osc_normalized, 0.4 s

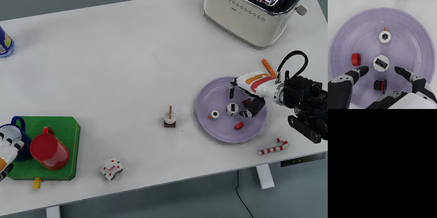R 482 -255 46, -11 37 -92, 97 26 -2, 46, tips -7 98 205, -9 166 211, -16 119 145, -37 124 145, -55 128 144. L 392 307 183, 25 -1 -97, 73 -65 20, 33, tips -16 117 185, -11 178 186, 1 134 131, 21 141 129, 39 150 128. Camera 148 9 948, 37 -7 -93, -18 -98 0

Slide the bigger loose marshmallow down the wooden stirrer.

[-0.011, 0.015, -0.080, -0.003, 0.001, 0.011, 0.03, 0.000, 0.000, 0.000, 0.000, 0.000, 0.000, 0.000, 0.000, 0.000, 0.000, 0.000, 0.000, 0.000, 0.000, 0.000, 0.000, 0.000, 0.000, 0.000, 0.000, 0.000, 0.21, 0.000, 0.000, 0.000, 0.000, 0.000, 0.000, 0.000, 0.000, 0.000, 0.000, 0.000, 0.000, 0.000, 0.000, 0.000]
